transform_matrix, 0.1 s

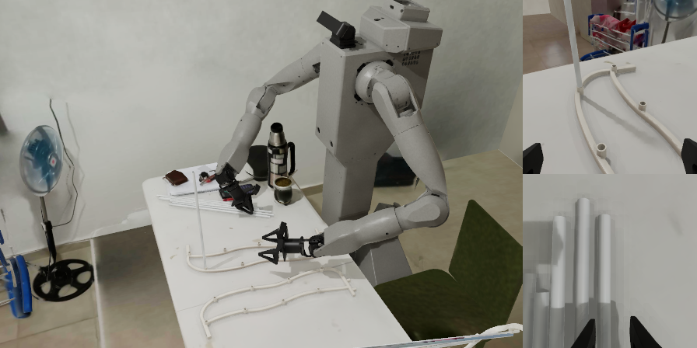R 426 -97 32, -48 30 -83, 53 85 0, 22. L 490 221 115, 85 -51 -15, -51 -86 0, 89. Camera 1002 1540 1421, -29 -77 -56, -93 36 0
right matrix: -0.703 0.527 -0.478 0.426 0.436 0.850 0.297 -0.097 0.563 0.000 -0.827 0.032; gripper: 0.022
left matrix: 0.130 -0.512 0.849 0.490 -0.072 -0.859 -0.506 0.221 0.989 0.004 -0.149 0.115; gripper: 0.089

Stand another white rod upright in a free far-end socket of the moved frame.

right matrix: -0.703 0.525 -0.480 0.424 0.433 0.851 0.297 -0.097 0.565 0.001 -0.825 0.029; gripper: 0.024
left matrix: 0.130 -0.512 0.849 0.490 -0.072 -0.859 -0.507 0.221 0.989 0.005 -0.148 0.115; gripper: 0.090
